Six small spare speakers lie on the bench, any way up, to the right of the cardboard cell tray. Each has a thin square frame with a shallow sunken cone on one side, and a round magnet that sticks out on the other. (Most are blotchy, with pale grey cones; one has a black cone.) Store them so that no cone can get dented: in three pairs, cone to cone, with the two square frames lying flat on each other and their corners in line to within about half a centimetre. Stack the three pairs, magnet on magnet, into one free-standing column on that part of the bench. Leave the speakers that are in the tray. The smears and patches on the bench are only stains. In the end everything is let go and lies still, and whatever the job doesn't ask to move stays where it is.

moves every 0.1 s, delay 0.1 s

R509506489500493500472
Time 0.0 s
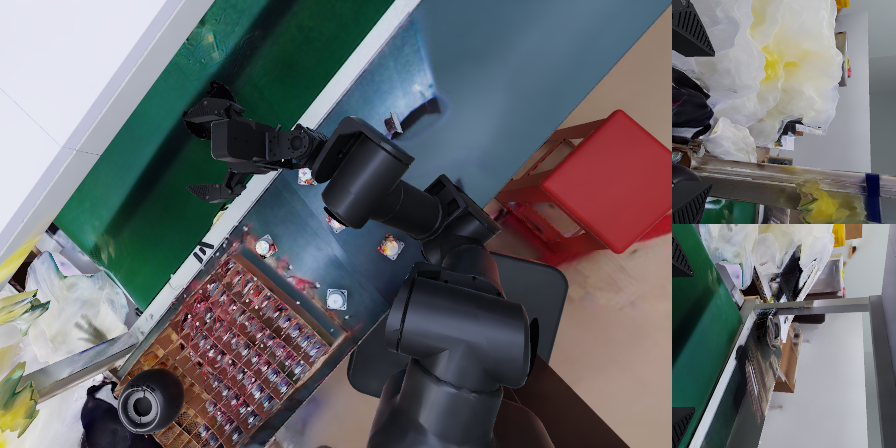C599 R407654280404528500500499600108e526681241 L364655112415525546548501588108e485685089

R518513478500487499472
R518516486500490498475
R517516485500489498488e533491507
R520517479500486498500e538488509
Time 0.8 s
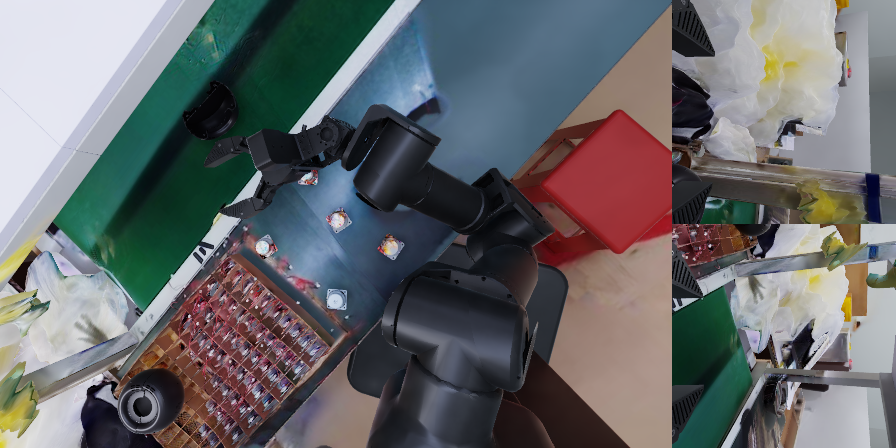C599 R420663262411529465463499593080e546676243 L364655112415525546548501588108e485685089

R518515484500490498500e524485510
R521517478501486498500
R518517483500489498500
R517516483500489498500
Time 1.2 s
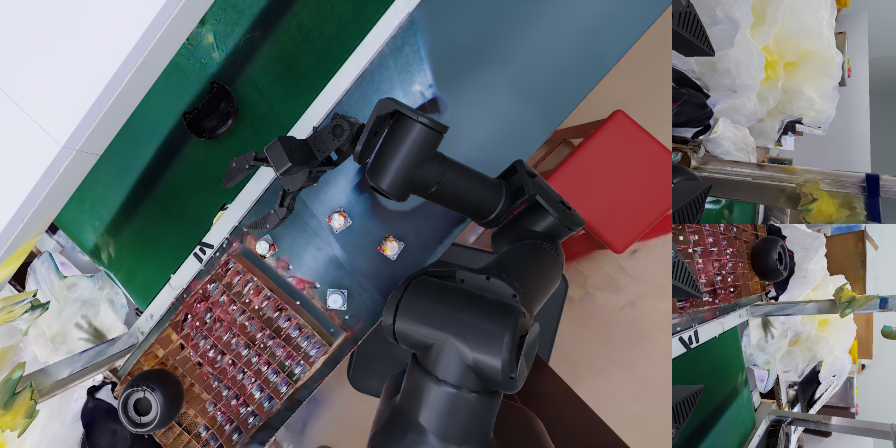C599 R427668255418530452450499586080e554672245 L364655112415525546548501588108e485685089

R520516477501485498500
R516514482501488498500e511489510
R517515483500489498500e511489509
R521517478500486498500
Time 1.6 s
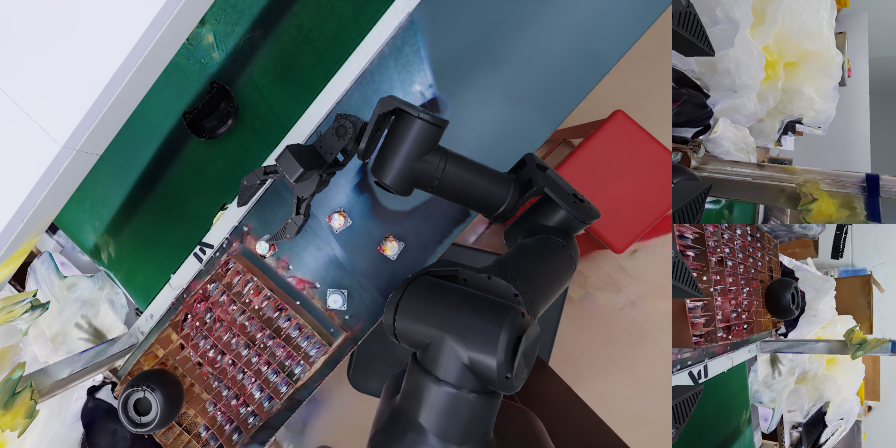C599 R433673247428532439435499576080e557668247 L364655112415525546548501588108e485685089

R517515482500489499500
R517514482501488499500
R521516477501485499500
R516514482500489499500
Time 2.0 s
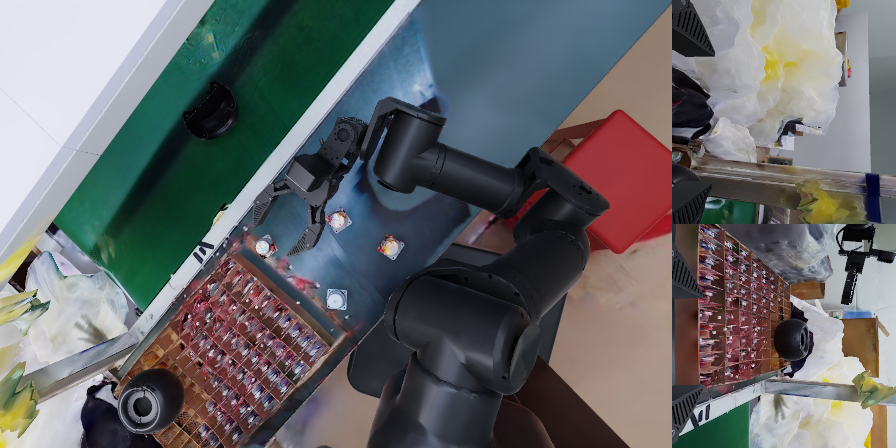C599 R441678238441533426422499562080e560666249 L364655112415525546548501588108e485685089

R516514481500489498500
R521515477501485499500
R517513481501488499500
R516514482500489499500
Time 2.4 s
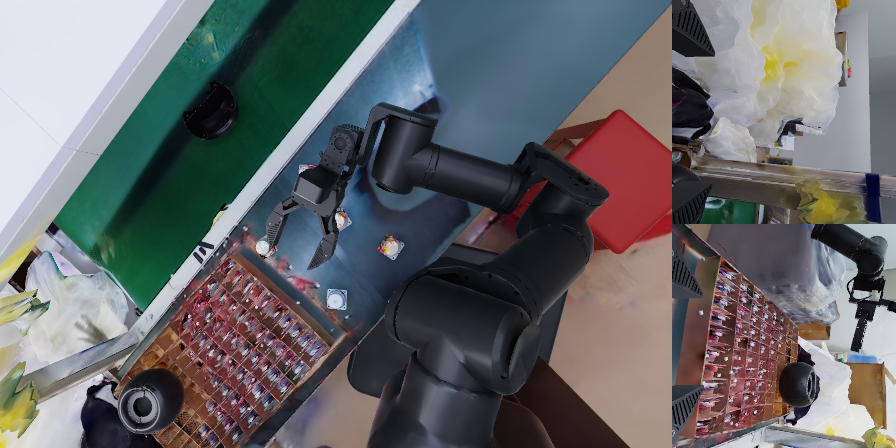C599 R448684230456535417412499547080e560664252 L364655112415525546548501588108e485685089

R520515477501485499500
R517513481501488499500e500489519
R516512482500489499500e499487521
R520515481501487498500
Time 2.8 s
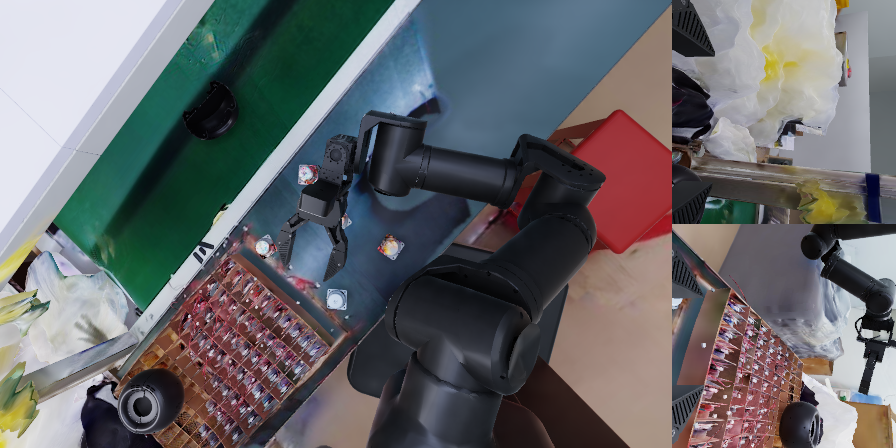C599 R456689221472536411404499529080e559662256 L364655112415525546548501588108e485685089

R518513481501488499500
R509507490500493500500
R507506492500495500500e496490517
R508506491500494500500e496487520
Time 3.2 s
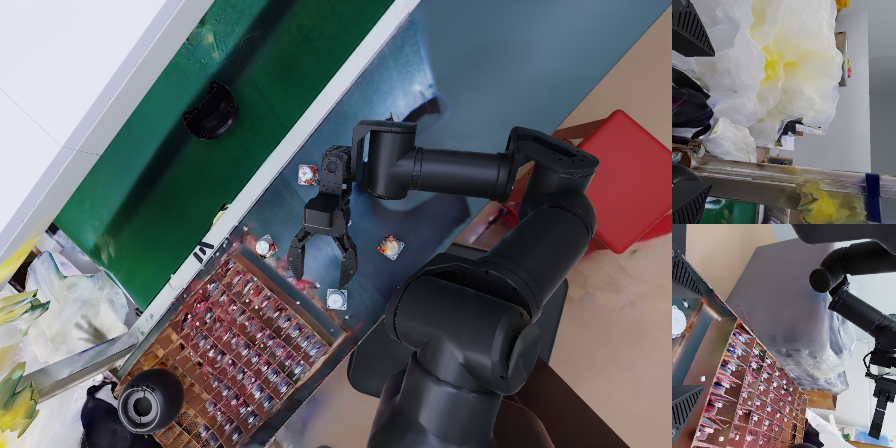C599 R460692216483536409402499518080e558661260 L364655112415525546548501588108e485685089

R511508491501493498500
R508506492500495499500
R506504494500496500500
R505504495500497500500e496492512
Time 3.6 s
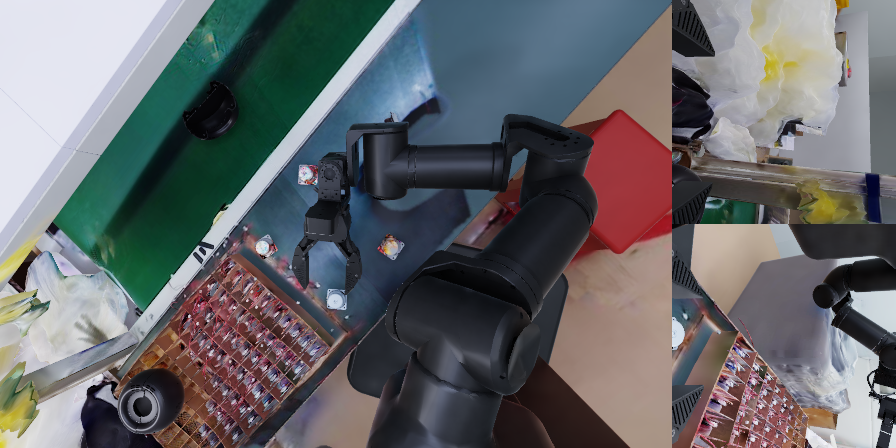C599 R464695213490537408401500510080e557658265 L364655112415525546548501588108e485685089

R504504495501497500500e495490515
R507505495501496499500
R506504495500496499500
R503502498
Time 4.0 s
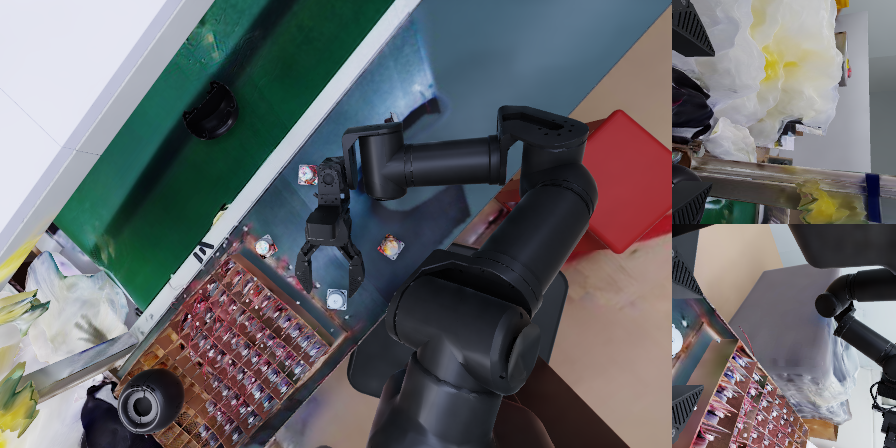C599 R465696211494537407400500506080e555655268 L364655112415525546548501588108e485685089

hold
hold
hold
R499513495500500500482
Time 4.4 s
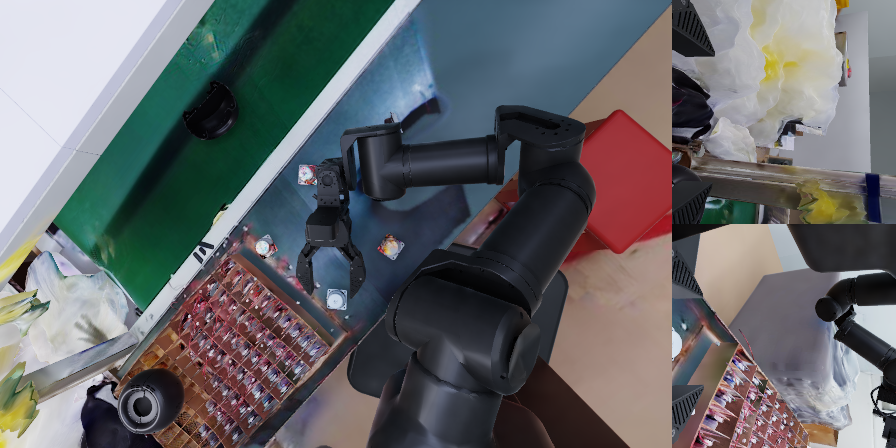C599 R466696210496537407400500505080e555656268 L364655112415525546548501588108e485685089

R498522491500500500482
R498522490499501500486
R498513494499501500494
R499511495e496501502
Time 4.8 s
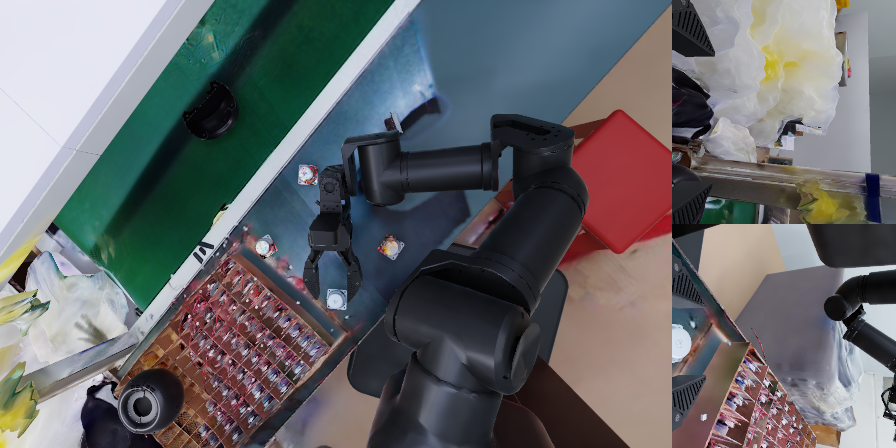C599 R465703208496537407400500505063e553659267 L364655112415525546548501588108e485685089

R498511495e495501503
R500511495
R499509496
R499507496
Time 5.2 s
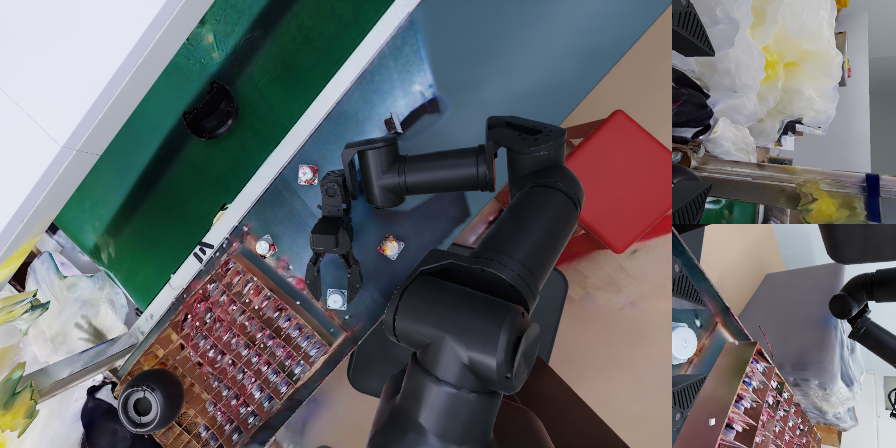C599 R465708206496537407400500505062e552659267 L364655112415525546548501588108e485685089

R499507496
R499507496
R499507497
R499504498
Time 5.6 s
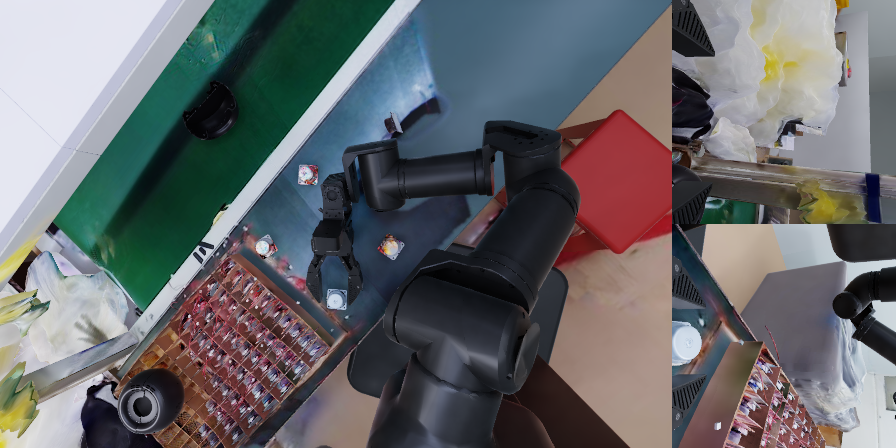C599 R465710204496537407400500505062e551661266 L364655112415525546548501588108e485685089

R499502498
hold
hold
hold
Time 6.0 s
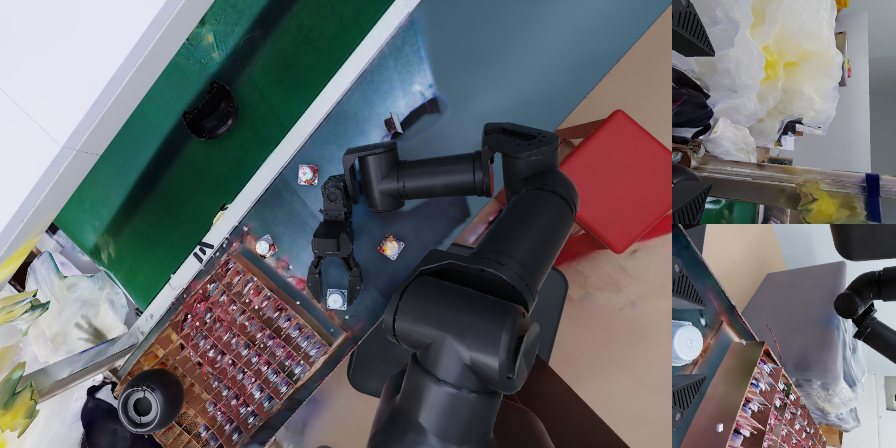C599 R465711204496537407400500505062e551661265 L364655112415525546548501588108e485685089

hold
R500500500500500500460
R500500500500500500460
R500500500500500500460
R500500500500500500465
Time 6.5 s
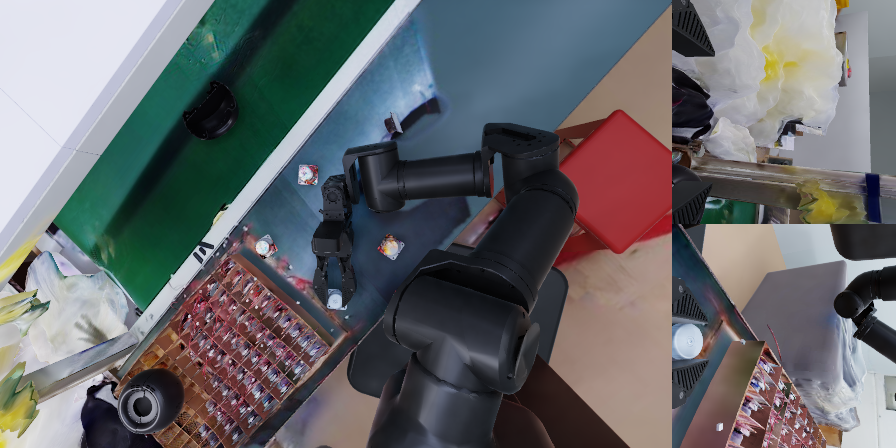C599 R465711204495537407400500505034e551662265 L364655112415525546548501588108e485685089

R500500500500500500467
R500500500500500500467
R500500500500500500467
R500491501504498500490
R500483501509495500490
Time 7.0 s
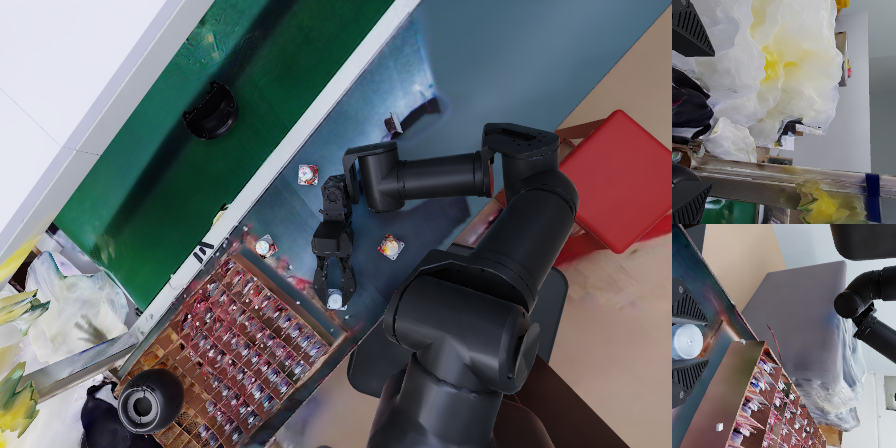C599 R465711204496538408400501505033e551661266 L364655112415525546548501588108e485685089

R498483506514492501490
R497489510516491501490
R494493513517490502490
R494495514517489503490
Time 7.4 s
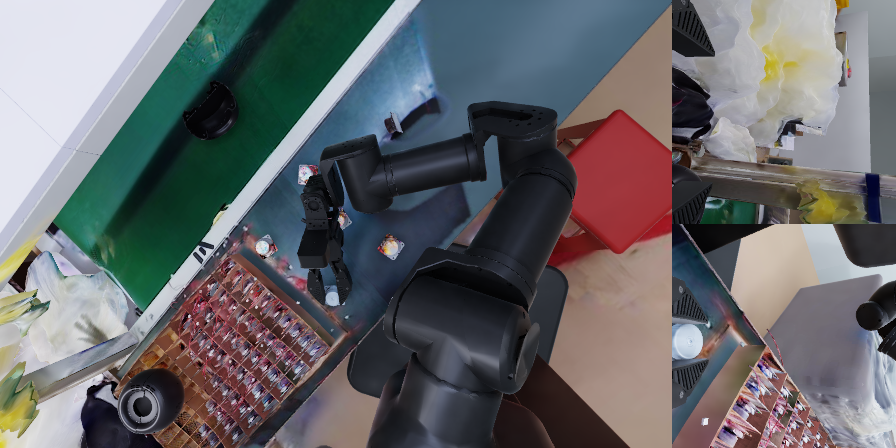C599 R464707207505555417400501495033e547656274 L364655112415525546548501588108e485685089

R494497514517489503490
R494498514517490504490
R493498514517490504490
R494499514516490504490e474480520
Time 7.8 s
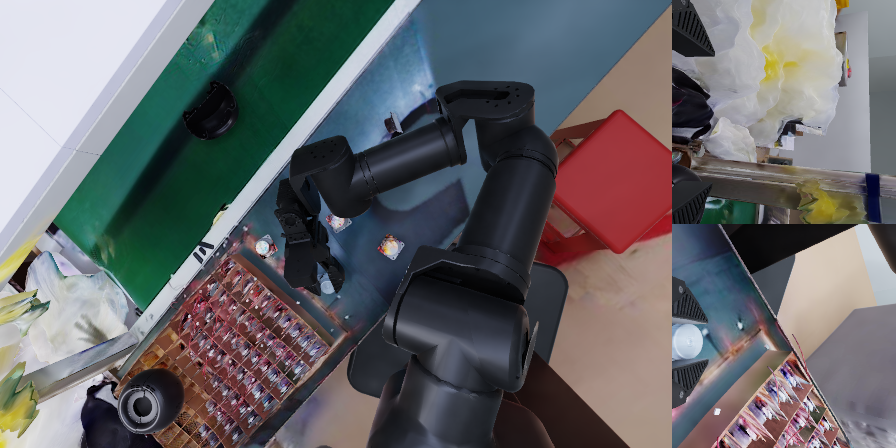C599 R462706213513574434402500481033e538651281 L364655112415525546548501588108e485685089

R493499513516490505490e475479519
R494500515517489506490
R494499513516489506490
R494499513516490506490
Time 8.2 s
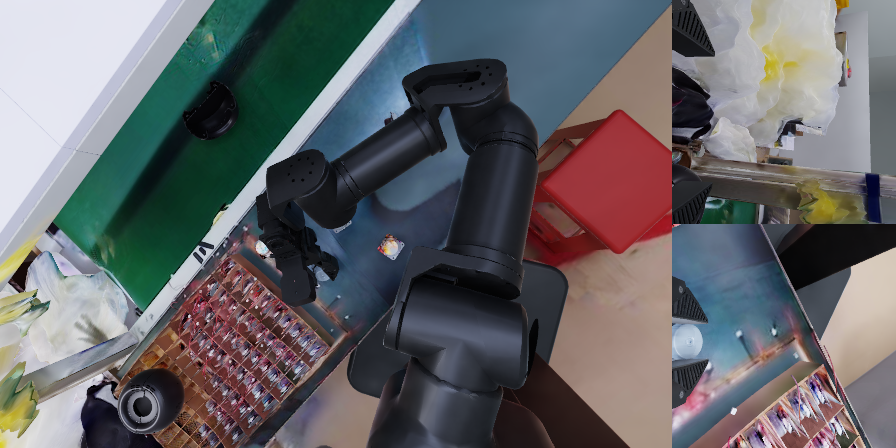C599 R459707220515589456406500467033e529645287 L364655112415525546548501588108e485685089

R493499513515490507490e482487508
R493499513515490508490e484486509
R493500516516490508490
R495500513515490508490
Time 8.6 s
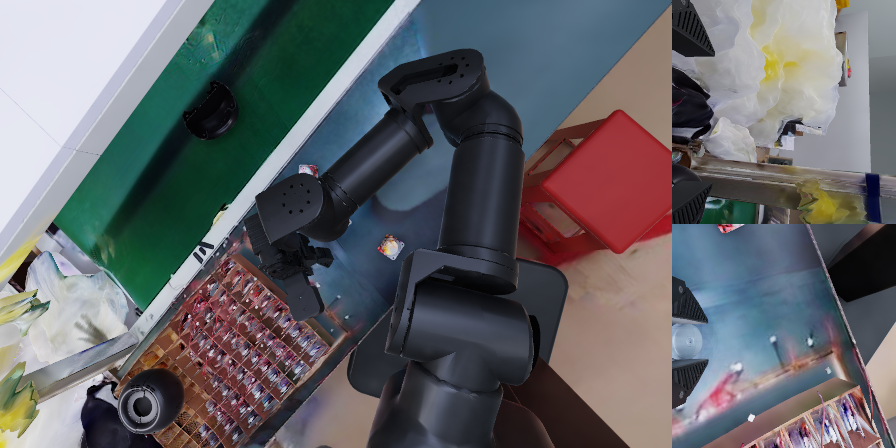C599 R456707226510597480411500455033e523641290 L364655112415525546548501588108e485685089

R495500512514490509490
R495500511513489509490e493490505
R495501512513490509490e494488506
R495501514514490510490
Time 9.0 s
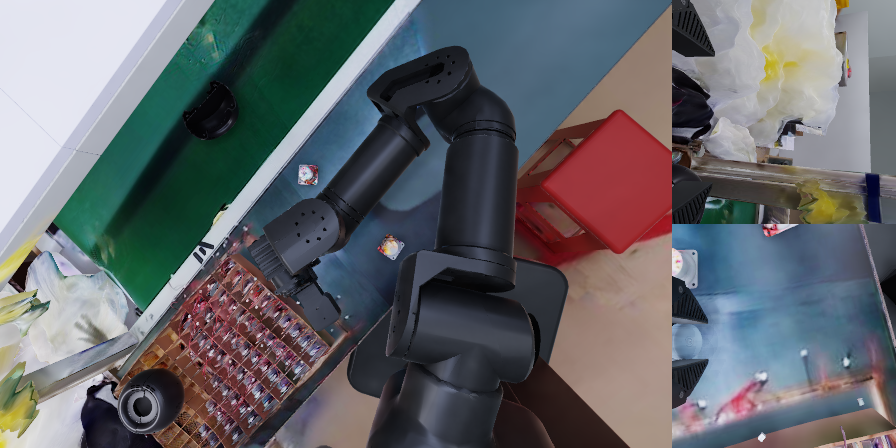C599 R453708232499600501418500442034e520640291 L364655112415525546548501588108e485685089

R496501512513490510490
R497502512512490510490
R497503513512490510490
R498504512512490511490
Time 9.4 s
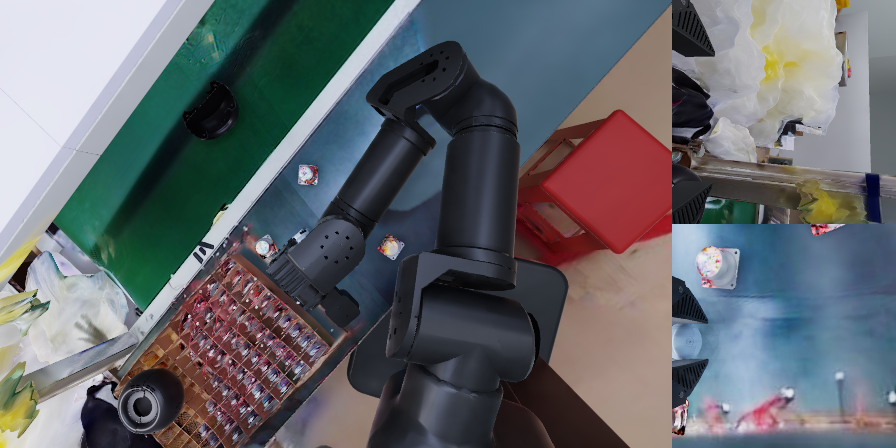C599 R449708238481596519427499432034e521637292 L364655112415525546548501588108e485685089

R498505511511490511490
R500506511510491510490
R502505507506495506490
R504507504505495505490
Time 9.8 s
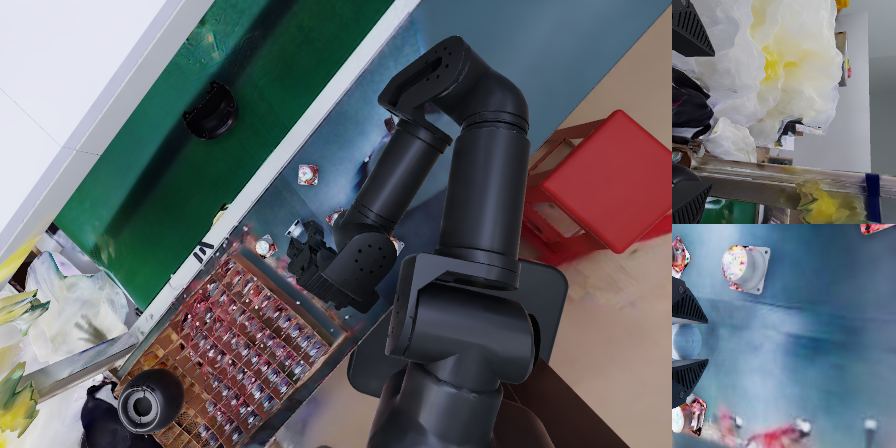C599 R447709243462588530436499423034e525635292 L364655112415525546548501588108e485685089

R500507504506494507490
R503509504506494506490
R503507503504497503490
R504507502502499501490
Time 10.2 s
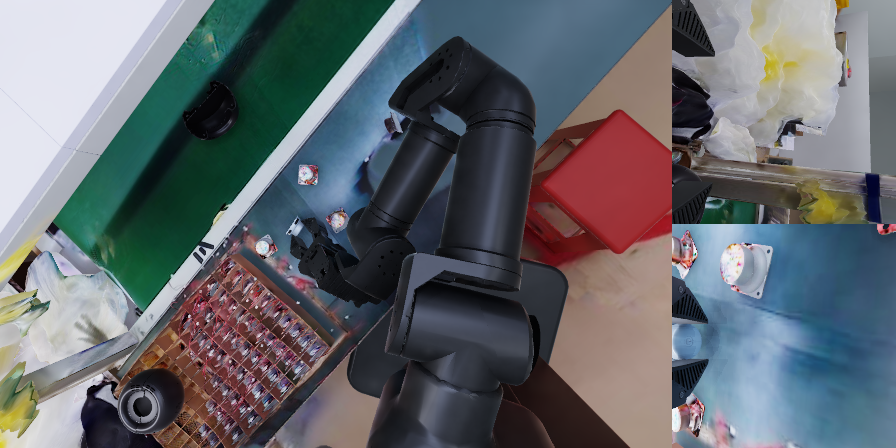C599 R447712245452581534443500418034e527634292 L364655112415525546548501588108e485685089

R502507500
R502509499500499501490
R501507499
R502505500
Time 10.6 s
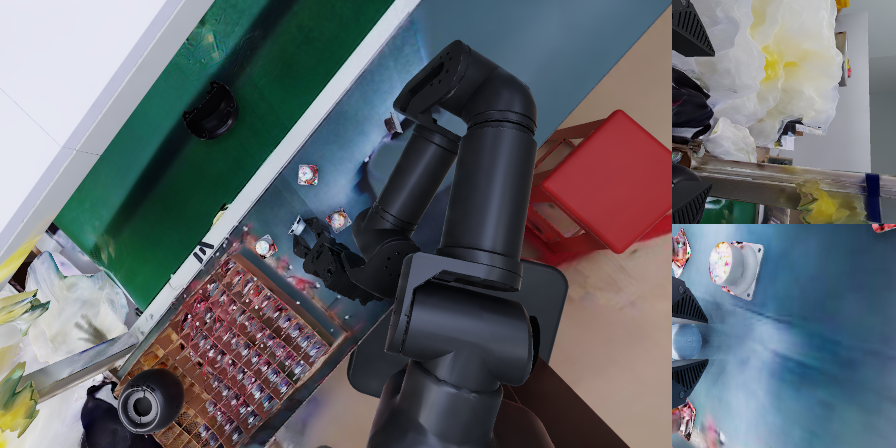C599 R447714245450579534444500417034e528635292 L364655112415525546548501588108e485685089

hold
hold
hold
R501500500500500500529
R501500500500500500529
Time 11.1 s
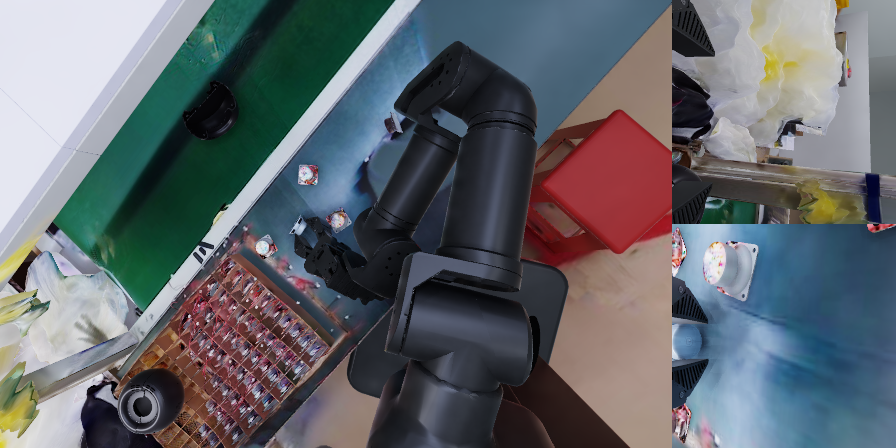C599 R447715245450579534444500417034e528635292 L364655112415525546548501588108e485685089

R501500500500500500526
R500500500500500500511
hold
hold
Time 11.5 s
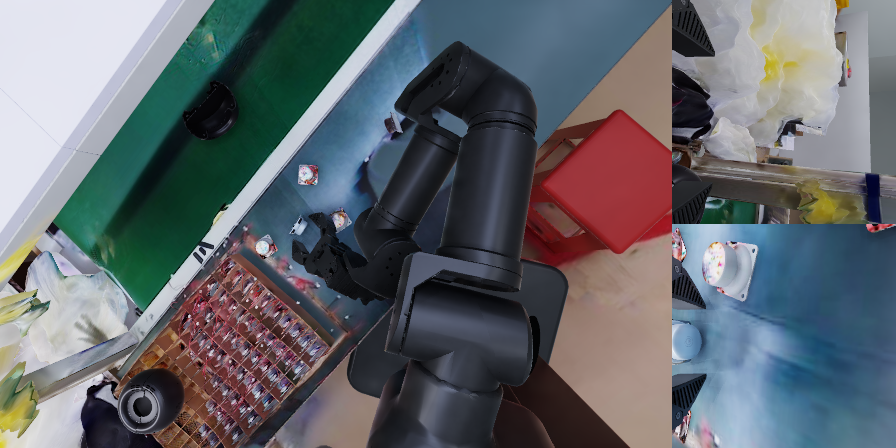C599 R447715245450579534444500417061e528635292 L364655112415525546548501588108e485685089

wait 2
R501493500498500496500
R501485500496500493500
R496481501494500491500
R496486501491500488500
